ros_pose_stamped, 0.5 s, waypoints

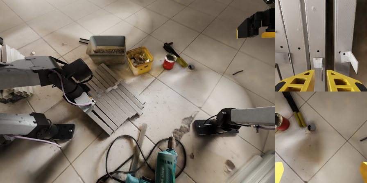R 272 -438 311, 49 1 -87, 2 -100 -1, 94. L 137 246 59, 0 -3 -100, -72 69 -2, 13. Camera -82 -4 559, 47 -2 -88, -3 -100 1
right_pose: {position: {x: 0.2717, y: -0.4380, z: 0.3106}, orientation: {x: -0.967, y: -0.007, z: -0.254, w: 0.006}}
right_gripper: {position: 0.0940}
left_pose: {position: {x: 0.1371, y: 0.2463, z: 0.0588}, orientation: {x: 0.394, y: -0.919, z: 0.014, w: 0.007}}
left_gripper: {position: 0.0132}

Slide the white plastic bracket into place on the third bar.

right_pose: {position: {x: 0.2719, y: -0.4380, z: 0.3107}, orientation: {x: -0.967, y: -0.007, z: -0.255, w: 0.006}}
left_pose: {position: {x: 0.1704, y: 0.2498, z: 0.0891}, orientation: {x: 0.394, y: -0.918, z: 0.041, w: -0.021}}
left_gripper: {position: 0.0229}
